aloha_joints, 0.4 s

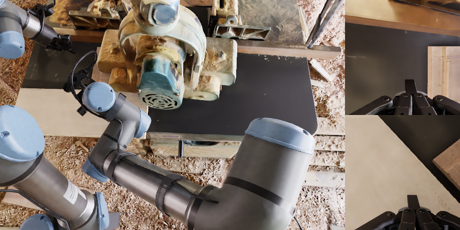R joints -25 -110 -100 -29 83 10, 447 243 68, 32 42 -85, 79 -61 0, 1. L joints -66 -112 -87 -72 65 22, 667 358 65, 15 -39 -91, 0 -92 39, 0. Camera 103 -94 878, 35 4 -94, 5 -100 -3
[-1.155, -1.953, -1.521, -1.260, 1.142, 0.376, 0.00, -0.437, -1.928, -1.741, -0.501, 1.457, 0.178, 0.01]

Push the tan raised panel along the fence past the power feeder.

[-1.155, -1.953, -1.521, -1.260, 1.142, 0.376, 0.00, -0.458, -1.971, -1.679, -0.534, 1.474, 0.004, 0.00]
